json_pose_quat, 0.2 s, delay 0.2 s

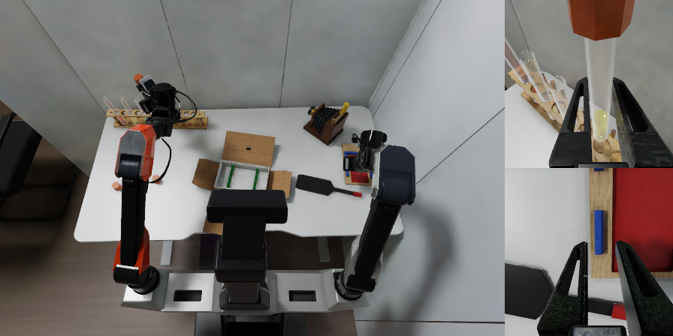R 398 -387 71, 43 -2 -90, -5 -100 0, 19. L 618 383 214, 73 66 -19, 67 -74 -1, 17. Camera -114 -35 986, 48 2 -88, 2 -100 -1
{"right": {"position": [0.398, -0.387, 0.071], "rotation": [0.003, 0.976, -0.024, 0.218], "gripper": 0.019}, "left": {"position": [0.618, 0.383, 0.214], "rotation": [0.230, -0.721, -0.275, -0.593], "gripper": 0.017}}

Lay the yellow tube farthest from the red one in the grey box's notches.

{"right": {"gripper": 0.020}, "left": {"position": [0.574, 0.309, 0.210], "rotation": [0.245, -0.811, -0.094, -0.523], "gripper": 0.000}}
